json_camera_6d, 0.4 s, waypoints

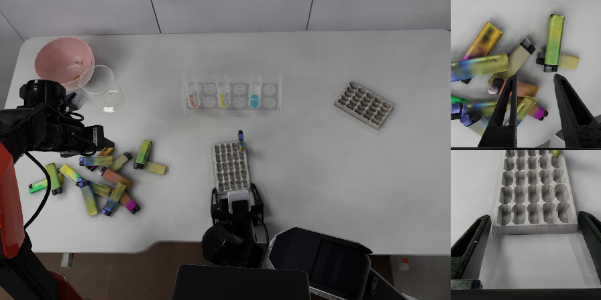R 20 92 890, -9 -71 70, 99 -12 2, 77. L -265 -6 866, 43 12 89, 90 -18 -41, 30. Camera 868, -4 -40 -92
{"right": {"position": [0.020, 0.092, 0.890], "rotation": [-0.072, -0.698, -0.712, 0.993, -0.118, 0.015], "gripper": 0.077}, "left": {"position": [-0.265, -0.006, 0.866], "rotation": [-0.109, -0.977, 0.184, 0.896, -0.177, -0.407], "gripper": 0.030}}

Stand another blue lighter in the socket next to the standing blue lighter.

{"right": {"position": [0.021, 0.093, 0.892], "rotation": [-0.086, -0.705, -0.704, 0.992, -0.128, 0.006], "gripper": 0.066}, "left": {"position": [-0.311, 0.003, 0.885], "rotation": [-0.263, -0.902, 0.342, 0.897, -0.359, -0.258], "gripper": 0.031}}
